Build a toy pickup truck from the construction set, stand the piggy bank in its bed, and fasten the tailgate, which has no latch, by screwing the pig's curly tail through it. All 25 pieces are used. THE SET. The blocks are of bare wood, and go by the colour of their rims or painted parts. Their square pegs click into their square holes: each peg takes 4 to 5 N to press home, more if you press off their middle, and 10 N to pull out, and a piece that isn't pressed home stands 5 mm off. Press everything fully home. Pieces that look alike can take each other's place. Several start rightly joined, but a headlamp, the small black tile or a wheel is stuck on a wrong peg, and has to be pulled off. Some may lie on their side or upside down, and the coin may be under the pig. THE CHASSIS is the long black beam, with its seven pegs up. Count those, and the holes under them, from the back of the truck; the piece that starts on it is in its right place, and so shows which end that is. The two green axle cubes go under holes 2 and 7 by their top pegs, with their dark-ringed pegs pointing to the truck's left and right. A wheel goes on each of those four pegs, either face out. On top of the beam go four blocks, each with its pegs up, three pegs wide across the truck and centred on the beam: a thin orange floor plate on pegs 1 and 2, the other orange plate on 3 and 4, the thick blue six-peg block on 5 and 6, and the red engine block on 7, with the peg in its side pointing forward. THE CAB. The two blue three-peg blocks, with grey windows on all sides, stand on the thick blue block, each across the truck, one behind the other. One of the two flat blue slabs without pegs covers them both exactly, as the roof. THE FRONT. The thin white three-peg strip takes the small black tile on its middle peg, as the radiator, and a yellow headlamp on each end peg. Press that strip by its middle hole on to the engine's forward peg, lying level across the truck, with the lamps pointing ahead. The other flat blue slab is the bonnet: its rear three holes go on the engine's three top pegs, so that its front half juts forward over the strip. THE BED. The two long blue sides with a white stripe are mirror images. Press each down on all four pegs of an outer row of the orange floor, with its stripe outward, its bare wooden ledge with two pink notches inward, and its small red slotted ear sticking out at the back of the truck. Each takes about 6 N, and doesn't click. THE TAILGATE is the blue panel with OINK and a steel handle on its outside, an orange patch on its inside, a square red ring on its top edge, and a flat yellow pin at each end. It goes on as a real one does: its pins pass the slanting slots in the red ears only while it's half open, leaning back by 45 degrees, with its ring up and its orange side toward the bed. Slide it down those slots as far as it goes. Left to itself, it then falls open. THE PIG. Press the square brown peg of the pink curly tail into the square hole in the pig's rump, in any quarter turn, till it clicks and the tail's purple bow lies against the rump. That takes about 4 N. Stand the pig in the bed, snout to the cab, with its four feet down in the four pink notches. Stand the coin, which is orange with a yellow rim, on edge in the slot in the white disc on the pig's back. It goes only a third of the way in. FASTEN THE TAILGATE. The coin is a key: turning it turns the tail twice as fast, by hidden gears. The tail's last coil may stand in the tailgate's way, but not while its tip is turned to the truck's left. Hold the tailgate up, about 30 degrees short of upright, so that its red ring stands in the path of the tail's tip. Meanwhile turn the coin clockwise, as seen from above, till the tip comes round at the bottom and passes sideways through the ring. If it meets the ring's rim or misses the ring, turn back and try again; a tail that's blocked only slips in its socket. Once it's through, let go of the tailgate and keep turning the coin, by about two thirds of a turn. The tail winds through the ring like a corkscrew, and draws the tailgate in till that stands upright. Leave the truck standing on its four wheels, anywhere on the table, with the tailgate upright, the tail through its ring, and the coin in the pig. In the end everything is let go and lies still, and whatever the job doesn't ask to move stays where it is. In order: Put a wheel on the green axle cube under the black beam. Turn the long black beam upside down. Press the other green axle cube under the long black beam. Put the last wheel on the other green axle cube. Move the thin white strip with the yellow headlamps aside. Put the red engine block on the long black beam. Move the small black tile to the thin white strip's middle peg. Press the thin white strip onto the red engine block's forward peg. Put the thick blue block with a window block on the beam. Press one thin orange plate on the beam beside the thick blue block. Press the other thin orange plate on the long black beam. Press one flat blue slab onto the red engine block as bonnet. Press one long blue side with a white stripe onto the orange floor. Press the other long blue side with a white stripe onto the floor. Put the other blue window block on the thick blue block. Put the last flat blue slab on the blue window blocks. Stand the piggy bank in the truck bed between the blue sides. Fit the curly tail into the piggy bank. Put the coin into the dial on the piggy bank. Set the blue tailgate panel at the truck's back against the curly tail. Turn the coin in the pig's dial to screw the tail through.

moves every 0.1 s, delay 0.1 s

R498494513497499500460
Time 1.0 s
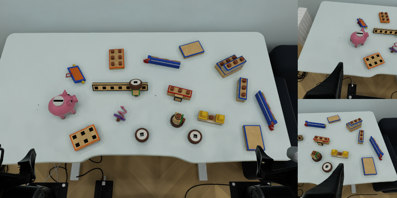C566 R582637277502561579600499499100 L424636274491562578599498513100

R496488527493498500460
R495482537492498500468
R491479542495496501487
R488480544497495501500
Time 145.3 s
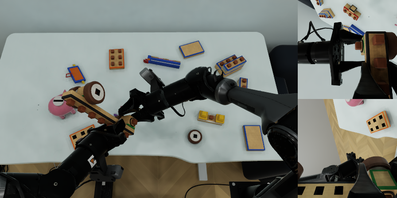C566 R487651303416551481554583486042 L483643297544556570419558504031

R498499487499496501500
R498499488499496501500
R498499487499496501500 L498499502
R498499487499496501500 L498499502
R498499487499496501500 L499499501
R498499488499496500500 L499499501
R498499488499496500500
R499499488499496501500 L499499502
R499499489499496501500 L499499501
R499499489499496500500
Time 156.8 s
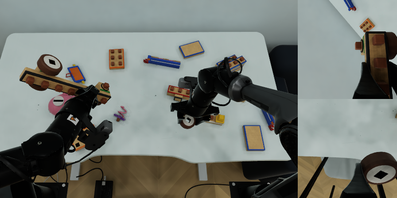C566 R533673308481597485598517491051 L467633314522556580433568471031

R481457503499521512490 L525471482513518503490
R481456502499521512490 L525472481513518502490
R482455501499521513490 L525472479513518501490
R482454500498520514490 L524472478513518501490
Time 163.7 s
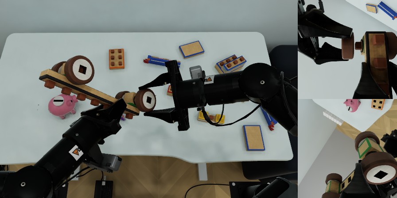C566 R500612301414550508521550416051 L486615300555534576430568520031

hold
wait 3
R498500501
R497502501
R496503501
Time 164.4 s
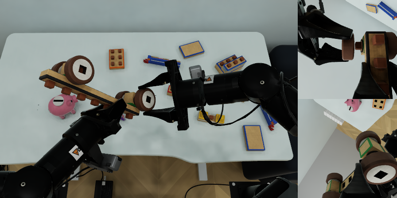C566 R500612301413549509520551416051 L486615300555534576430568520031

R496504501
R497503501
R498503501
R499502500
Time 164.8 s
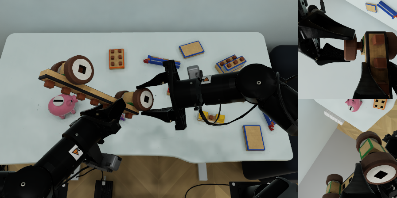C566 R499613301413549509520551416051 L486615300555534577429567520031

R499502500
R500502500
R500502500
R500502500
R500502500
R500502500
R500502500
R500502500
R500502500
R500502500
R500502500
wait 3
R501503502
R502505504500500499490
R502505504
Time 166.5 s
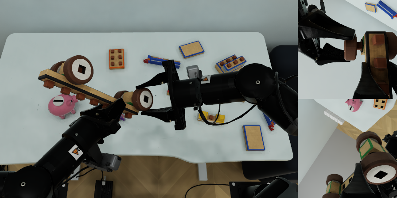C566 R498613301413549509520551417051 L485615300554535577429567520031

R502504503
R502501502
R503500503
R503500503
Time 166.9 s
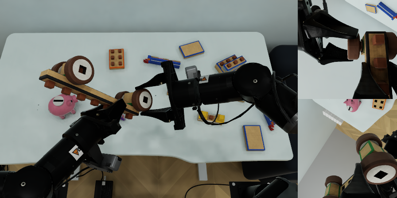C566 R498614301413549508521551416051 L486615300555535576429568520031

R503500503
R503500503
R503500503
R503500503
R502500503
R502500503
R502500503
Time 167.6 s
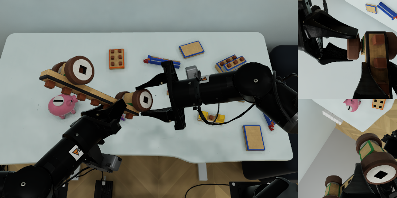C566 R498614301413549507521550416051 L486615300555535576429568520031

R502500503
R502500503
R502500503
R502500502
R502500502
R501500502 L502498499501501499490
R500501501 L504496498501502499490
R499502500499501500490 L505495497501503498490
R499502500 L505495497500503498490
R498504500 L506494496501504498490
R498507500499501499490 L508491495501504497490
R497509501 L509489495501505496490
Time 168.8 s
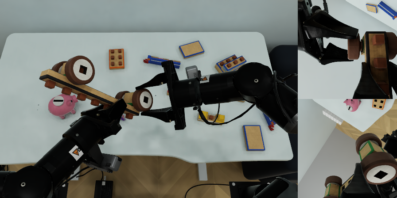C566 R498614301413549508521550416051 L486615300555534576429567521031

R497511501499501498490 L511488494501506496490
R496512501 L512486493502506495490
R496513501498501497490 L514484492502507495490
R496515501498501497490 L515483491502508494490
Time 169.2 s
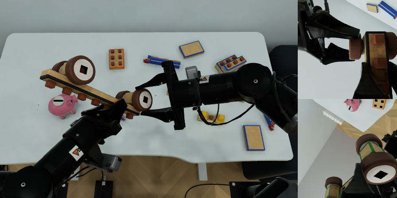C566 R498614302413549508520550416051 L487614300556533576429567523031

R497516501498500497490 L515482490501508493490
R497518501497500496490 L517480489501509493490
R497519501497500496490 L518478488502510492490
R497519500497500496490 L520476487502511492490
R497519500498500496490 L521475486502511491490
R500500500500500500490 L500500500500500500490
hold
R499503500 L502497499
R499505501 L503497499
R499502500 L501499499
R499499499499500500490 L500502500500500500490
R498497499499500501490 L498505500499499501490
R498494498500499502490 L497507501
R498492497 L497509501498499502490
R498492497 L497509501498499502490
R497492498 L497509501498499502490
R497492498 L497509501
R498492498 L497509501
R497492498 L497508500
R497492498 L497508500
R497492498 L498508500
R497492498 L497508500
R497492498 L497508500
R498493498 L497508500
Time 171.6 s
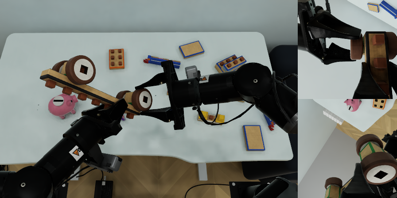C566 R498614302413549508521550416051 L487614300556533576430567523031

R498494498 L497508501
R498494498 L497509501
R498494498 L498508500
R498494498 L498508500
R498494498 L498508500
R498494498 L498508500
R498495498 L498508500
R498495499 L498508500
R499496499 L499508500
R499496499 L499508500
R499496498 L499508499
R499496498 L499508499
R499496498 L499508500
R499496499 L498508500
R499496499 L498508500
R499496499 L499508500
R499499498499500501514 L499508500
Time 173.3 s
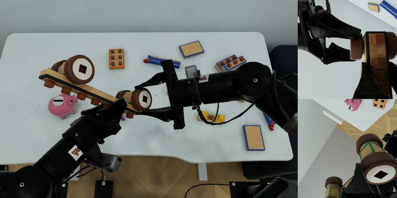C566 R498613302413549508521550416051 L487614300556533576430568523031

R499501497498499501512 L499508499
R499501497499499500510 L499508499
R500504496 L499506500
R500505497 L499505500
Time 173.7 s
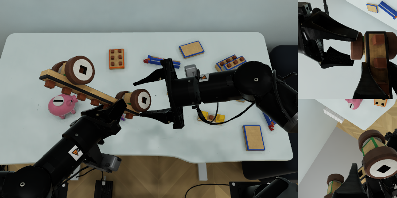C566 R498612302412548508520550416062 L486615300556534576429567522031

R501505497 L500505500
R501505498 L500505500
R501506498 L499505500
R501506497 L500505500
R501505497 L500505500
R501505497 L500505500
R501506497 L500505500
R501505497 L500505500
R501505497 L500505500
R501505497 L500504500
R501505497 L500504500
R501506497 L500504499
R501505498 L500504500
R501505498 L500504500
R501505498 L500504500
R501505498 L500504499
R501505498 L500504499
R501505498 L500504500
R501505498 L500504500
R501504499 L500504500
R501503499 L500503500
R500503499 L500502501
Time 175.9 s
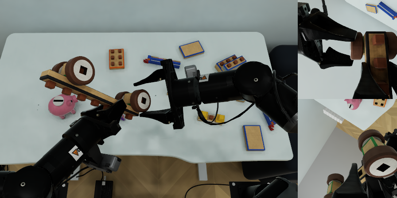C566 R498613301413548508520550416062 L486616300556534576429567522031

R500503499 L500502501
R509498499 L487502508499496501490
R518493497 L475501516498492501490
R523490496499500500500 L467500521497490501490
R528493499500500499500 L463500521495488501490
R532496502501500497500 L461502520492488501490
